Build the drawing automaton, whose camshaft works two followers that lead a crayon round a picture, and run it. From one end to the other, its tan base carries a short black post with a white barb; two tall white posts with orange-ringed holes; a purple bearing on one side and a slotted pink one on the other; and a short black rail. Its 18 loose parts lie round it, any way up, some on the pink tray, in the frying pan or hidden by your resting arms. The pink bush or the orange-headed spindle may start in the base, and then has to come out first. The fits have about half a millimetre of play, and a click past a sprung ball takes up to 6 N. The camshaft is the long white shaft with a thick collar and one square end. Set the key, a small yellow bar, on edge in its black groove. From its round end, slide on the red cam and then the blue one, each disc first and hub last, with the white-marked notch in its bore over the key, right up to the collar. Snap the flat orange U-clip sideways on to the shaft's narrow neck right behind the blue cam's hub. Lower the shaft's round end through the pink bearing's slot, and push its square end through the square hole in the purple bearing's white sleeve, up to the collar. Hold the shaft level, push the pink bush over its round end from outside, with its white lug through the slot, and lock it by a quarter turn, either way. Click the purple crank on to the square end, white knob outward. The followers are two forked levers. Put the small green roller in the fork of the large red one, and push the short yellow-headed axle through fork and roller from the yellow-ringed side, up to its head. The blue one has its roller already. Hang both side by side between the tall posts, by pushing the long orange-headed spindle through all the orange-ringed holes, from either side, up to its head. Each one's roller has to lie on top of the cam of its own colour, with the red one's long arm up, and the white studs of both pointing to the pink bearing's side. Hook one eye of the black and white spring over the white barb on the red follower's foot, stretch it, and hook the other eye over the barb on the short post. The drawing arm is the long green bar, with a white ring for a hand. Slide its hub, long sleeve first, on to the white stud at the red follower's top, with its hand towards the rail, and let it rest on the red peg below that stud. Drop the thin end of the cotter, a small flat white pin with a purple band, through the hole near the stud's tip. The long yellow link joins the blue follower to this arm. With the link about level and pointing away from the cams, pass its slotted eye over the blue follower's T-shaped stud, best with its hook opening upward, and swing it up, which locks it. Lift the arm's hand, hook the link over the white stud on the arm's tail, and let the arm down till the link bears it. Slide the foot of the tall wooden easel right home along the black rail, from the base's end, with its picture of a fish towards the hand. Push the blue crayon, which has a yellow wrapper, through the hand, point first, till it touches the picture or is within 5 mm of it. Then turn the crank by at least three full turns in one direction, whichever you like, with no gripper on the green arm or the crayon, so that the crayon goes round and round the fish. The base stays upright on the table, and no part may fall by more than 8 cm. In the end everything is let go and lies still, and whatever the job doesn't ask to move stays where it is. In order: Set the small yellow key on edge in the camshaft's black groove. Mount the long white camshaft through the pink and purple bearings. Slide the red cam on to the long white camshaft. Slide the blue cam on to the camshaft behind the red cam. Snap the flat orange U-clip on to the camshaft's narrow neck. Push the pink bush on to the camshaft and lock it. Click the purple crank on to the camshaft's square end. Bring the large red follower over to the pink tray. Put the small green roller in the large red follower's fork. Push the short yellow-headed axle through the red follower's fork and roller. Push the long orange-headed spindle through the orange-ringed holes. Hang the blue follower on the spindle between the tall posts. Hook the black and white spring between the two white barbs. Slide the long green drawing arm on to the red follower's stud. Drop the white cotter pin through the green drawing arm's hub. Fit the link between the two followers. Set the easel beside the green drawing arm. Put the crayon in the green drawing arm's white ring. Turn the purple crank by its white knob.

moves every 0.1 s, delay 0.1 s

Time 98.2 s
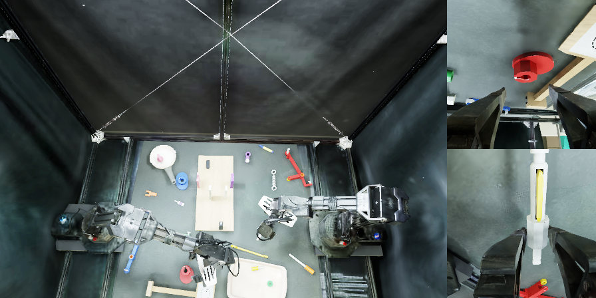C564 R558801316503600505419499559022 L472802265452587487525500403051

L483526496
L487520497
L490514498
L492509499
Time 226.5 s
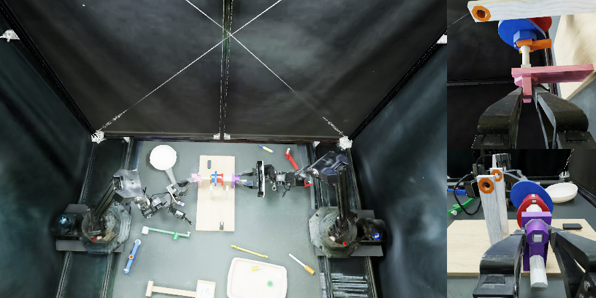C564 R518791352400500502502499600022 L476790353583498555499600505010

R497500500
R497500500
R497500500
R498500499
R498500499
R497500500
R497500500
R498499499
R498499499
R498499499
R498500499
R499500499500500500516 L500500500500500500516
R500501500500500500516 L500500500500500500516
R508500500500500500513 L493500497500500500512
R516501498 L483501497
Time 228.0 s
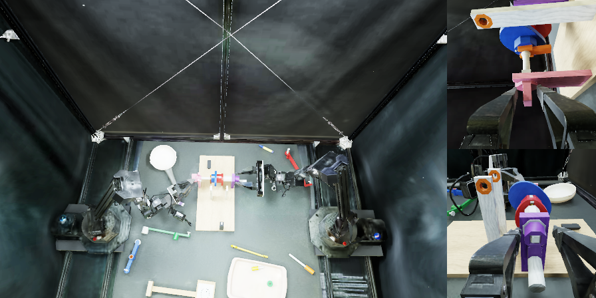C564 R518791352400500502502499600035 L477790351585498553499600505023

R527501501502501498500 L476498505
R534502504503503496500 L474495513
R539499510509507489500 L478481523500496500500
R541499516514510484500 L483467529501495499500
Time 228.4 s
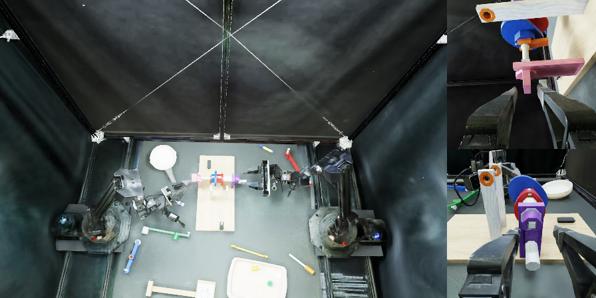C564 R525791353400503504504496600036 L471789351585499552498600505024

R545500526519514476496 L492448520501497499500
R548504534521518470500 L497438512
R551507540521520467500 L503440499499502500500
R553509543519521466500 L508447490499505501500
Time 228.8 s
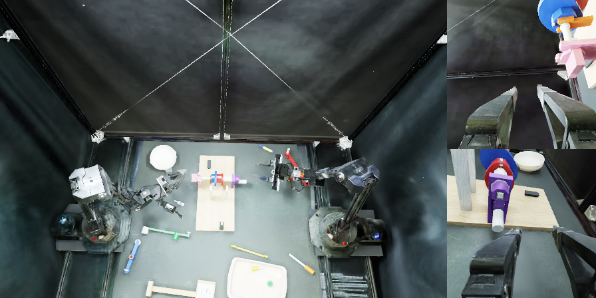C564 R539791363407528524515470594033 L470772356585498553499600505024

R555510546517522466500 L517462478498510502500
R557512547515522465500 L526471471497513502500
R563512541508521463500 L537486463496517503500
R568509535503520462500 L544497458495520503500
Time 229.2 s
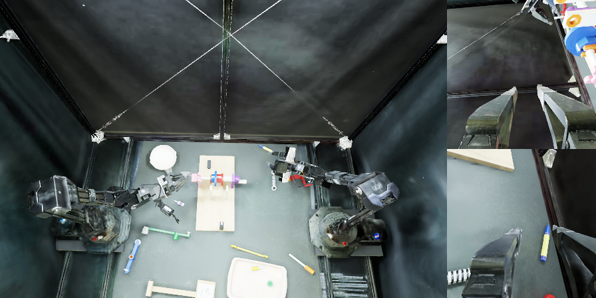C564 R557795379435554553517442580033 L476762346591503541495600502024

R569506517495516462500 L547505451496521504500
R567504501487514464500 L548512447496522505500
R554501481479507469500 L545516441496522505500
R541500464472502475500 L541519440496521506500
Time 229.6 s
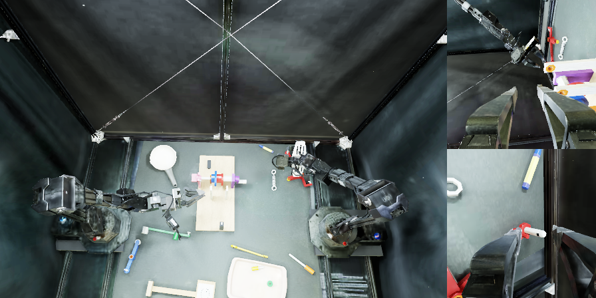C564 R580798384476579556501442582033 L490766326598511513489599499024

R523501455467498482500 L535520438496521506500
R511503451464495485500 L531522436497521507500
R498505452462492487500 L526523435497520507500
R489507453460489488500 L523523434498519507500
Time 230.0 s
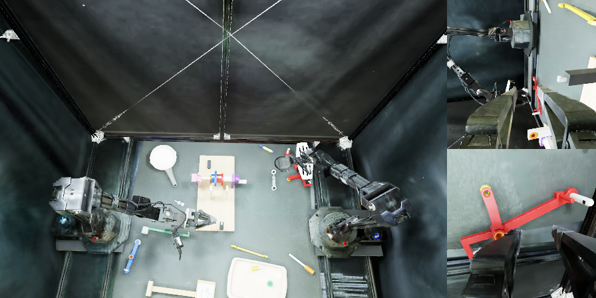C564 R588798370497598521488479597033 L500775301597521485478598499024

R490505469473492492500 L516512459499512504500
R496502485487496496500 L511502485499504501500
R501500497497499499500 L508496505
R502501499 L508494508499498498500
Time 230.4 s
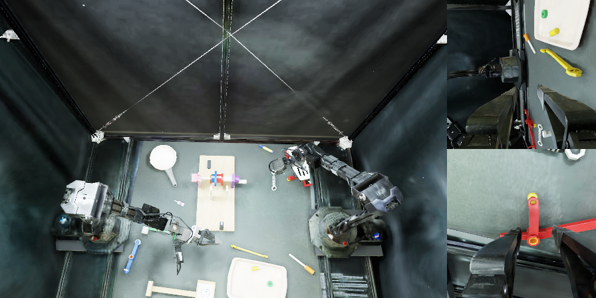C564 R585799361504600494481507598033 L503781285591527470472596503024

R502501499 L507494509499497498500
R502500500 L508493509499497498500
R502501499 L506495509499497499500
L504497506
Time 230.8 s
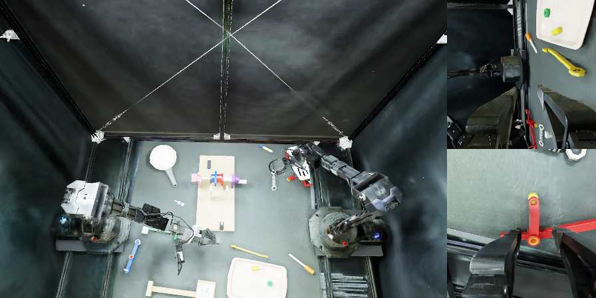C564 R585799360504600493480507598033 L504780286592526470473596502024

L502499504
L501500502
hold
hold
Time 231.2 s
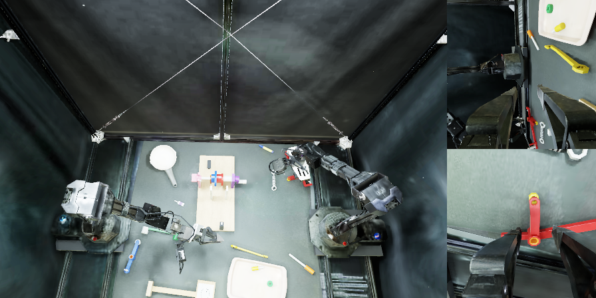C564 R585799360504600493480508598033 L505780287592526471474596502024

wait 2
R503514500
R505527500499501499500
R505532499
R504530496
R503522495
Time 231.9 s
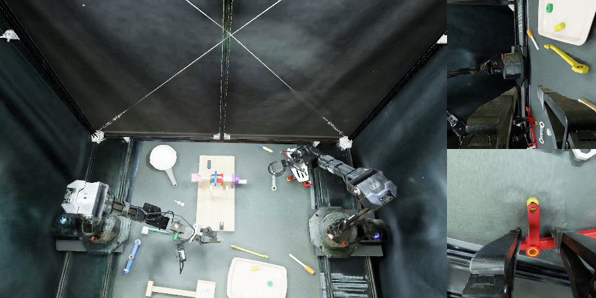C564 R586807361505600493480508598033 L505780287592526472474596502024

R502515495
R503509496
R502505496
R502503496
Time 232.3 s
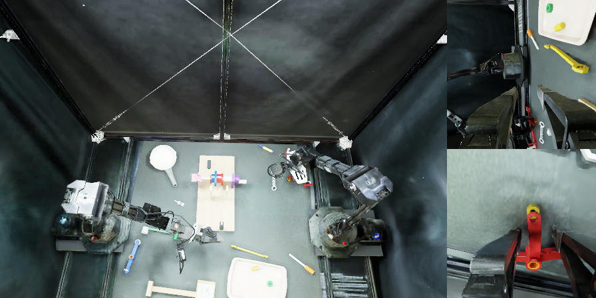C564 R586811361505600493480508598033 L505780287592526472474596502024

R502502497
R502502496
R502502496
R502502497
R501501498
hold
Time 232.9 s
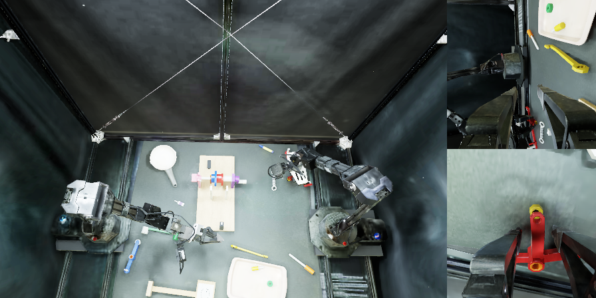C564 R586812360505600492481509598033 L505780287592526472474596502024

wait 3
R500500500500500500467
R500500500500500500467
R500488500500500500480
R500476501500500500488
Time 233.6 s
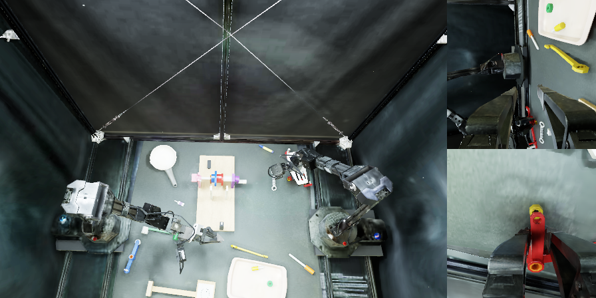C564 R586812360505600492481509598013 L505780287592526472474596502024

R499467502501500500488
R497462506502500501488
R496472507
R496483507
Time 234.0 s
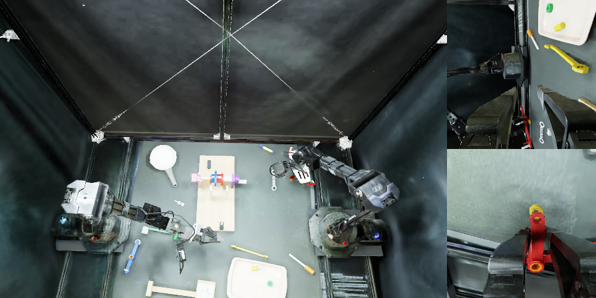C564 R587804358506599490481511598013 L505780287592526472474596502024

R496491507
R496492508503500502490
R496493508503500502490
R496493507
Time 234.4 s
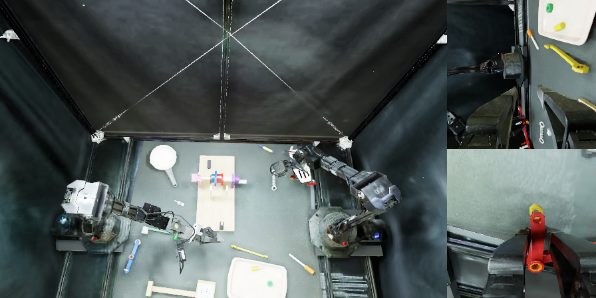C564 R587802358506599490481511598013 L505780287592526472474596502024

R498495506
R498497505
R499498502
hold
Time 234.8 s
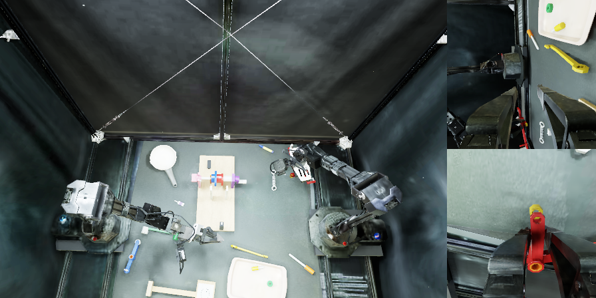C564 R587801360505600492481508598013 L505780287592526472474596502024

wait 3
L523515493
L546530487
L538525488
L518511492
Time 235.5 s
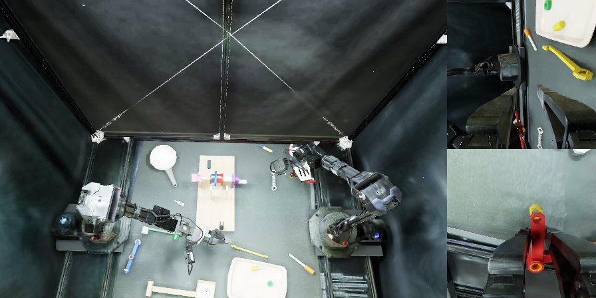C564 R586800360505600493481508598013 L513786286592526472473596502024

L505501496
L502500498
L501499498
L501498498
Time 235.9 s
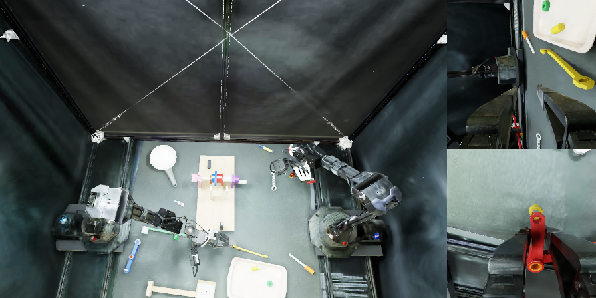C564 R586800360505600493481508598013 L516788285592526472473596502024

L500500498
L500500497
L500500499
hold
hold
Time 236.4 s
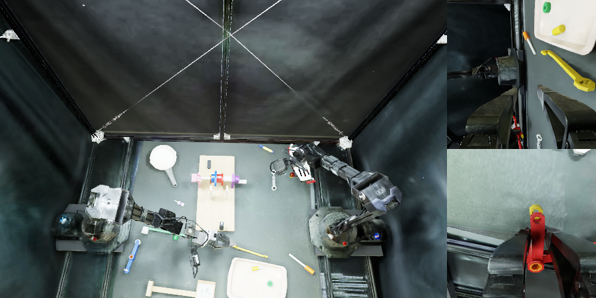C564 R586800360505600493481508598013 L516787284592526472474596502024

R479494482503482501490 L495489518491490511500
R458489462506464502490 L490476535482480522500
R448488442507451504490 L479464546477472526500
R451490435507449504490 L469461550475469525500
R458493434506451504490 L457464548474467524500
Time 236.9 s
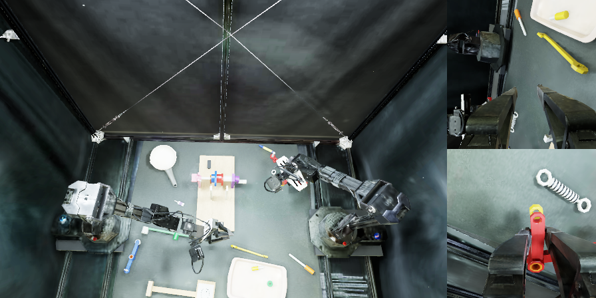C564 R572796348501600501442500582013 L512781294588545486453584474024

R460495434506452504490 L448466544474466522500
R460499434505454504490 L440469535475466520500
R458501435505455504490 L435471532478467519500
R458504435505457504490 L430475526480469518500
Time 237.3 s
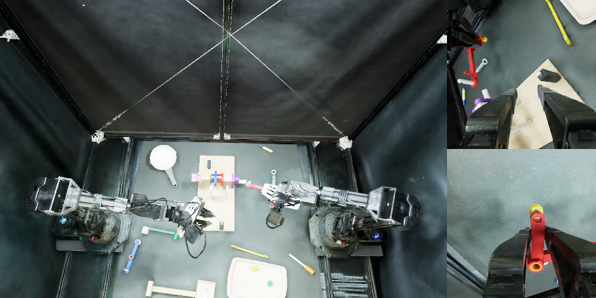C564 R556792326492599508407490535013 L493771307575566501453554431024

R456506435505459505490 L429477521479469517500
R459507432504462505490 L427481514480470516500
R463507428504463505490 L426483510481471515500
R471507423503464505490 L425486505483473514500
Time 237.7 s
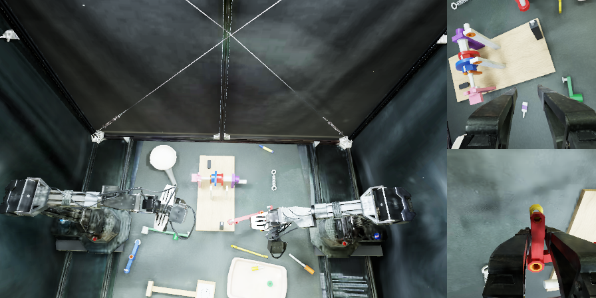C564 R541793303482598506403483486013 L468763312557582507475525406024

R477507422502465505490 L425488503484474514500
R487506449501477503490 L425490501485474515500
R494505477501490502490 L424494499486475516500
R498504496 L451496500492484510500
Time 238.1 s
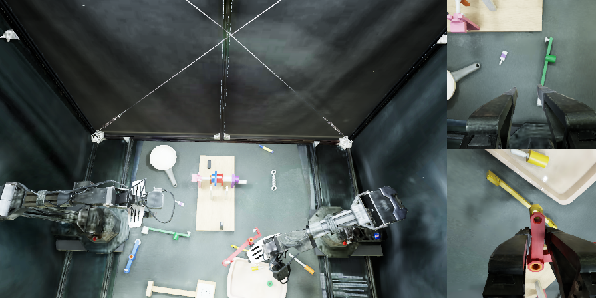C564 R534794281475597500415478453013 L442758312541591505504504400024

R499505499 L478499501497493505500
R500504500 L495501502499497503500
R500504499 L499503502500498503500
R500503499 L500502503
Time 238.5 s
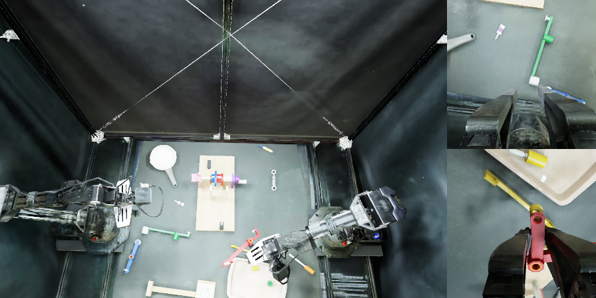C564 R534795281474597501415478452013 L433757312536593504513499401024

L501502504
L501502503
L500501502
hold
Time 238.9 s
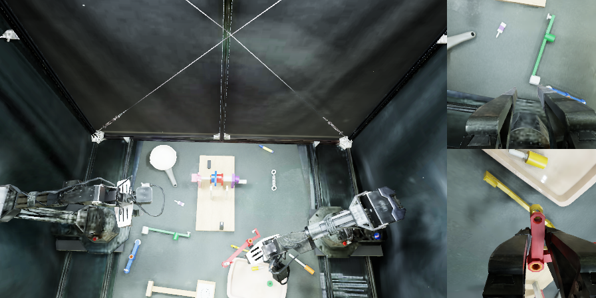C564 R534795281475597501415478452013 L433758312535594505514500401024

hold
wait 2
L525505503505508496500
L549508505510517491500
L566512505514523488500
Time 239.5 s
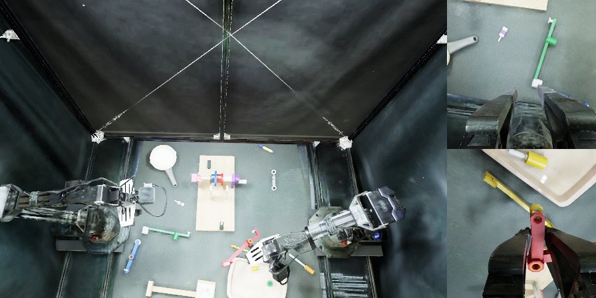C564 R534795281474597501415478452013 L437758313537593506510503401024

L568514503515525487500
L569516499517527487500
L567519497518528487500
L566521492519529486500
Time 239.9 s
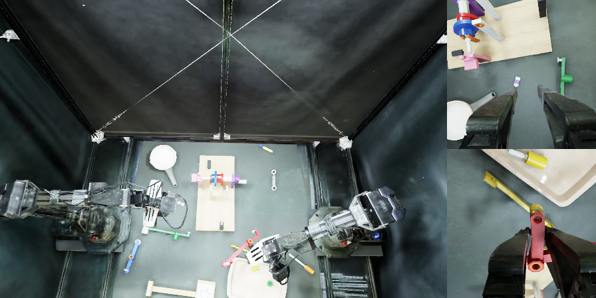C564 R534795281474597501415478452013 L462762316553584510482522404024

L566522489520530485500
L564522482522532483500
L561522478523532481500
L554523470524533480500
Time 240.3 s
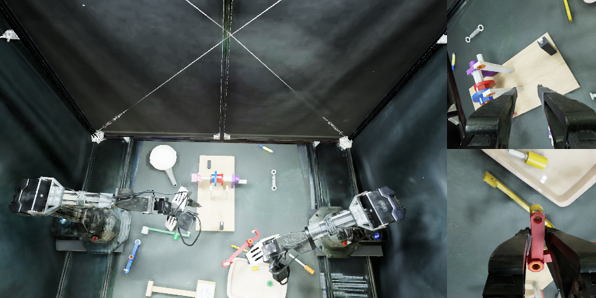C564 R534795281474597501415478452013 L486770313571570507457551425024

L549523465525534479500
L539524458525534477500
L533523456524532475500
L524521456520527474500
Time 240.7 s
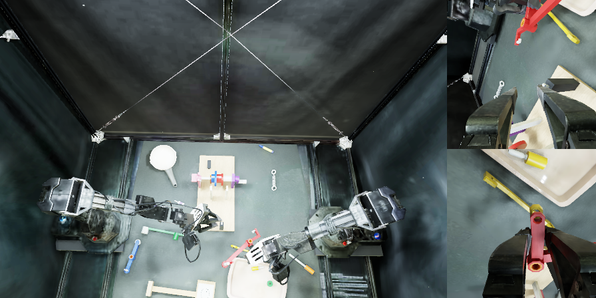C564 R534795281474597501415478452013 L504779302586550492450580467024

L516518455518525475500
L515514461512519480500
L516511467508514486500
L517503478504507491500
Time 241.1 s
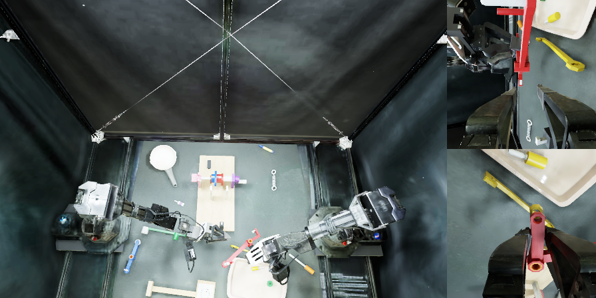C564 R534795281474597501415478452013 L512787289592530475468595498024

L515498485501503495500
L508495490499501497500
L502493494
L500491495
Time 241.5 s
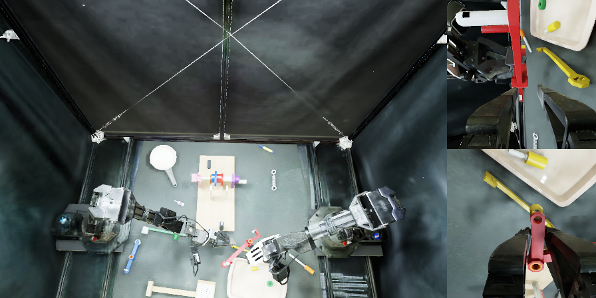C564 R534795281474597501415478452013 L517790286592527472472596501024

L498491494
L499491495
L498491495
L498492495
L499491496
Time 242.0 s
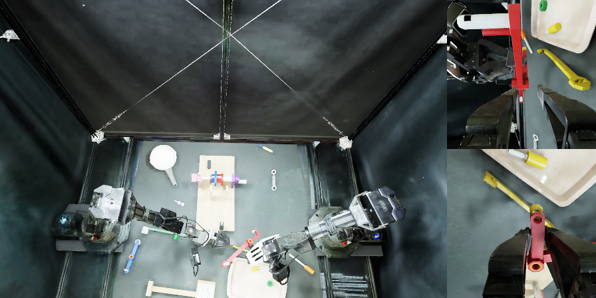C564 R534795281474597501415478452013 L517789285592526472473596501024

L499494499
L498498501
hold
hold
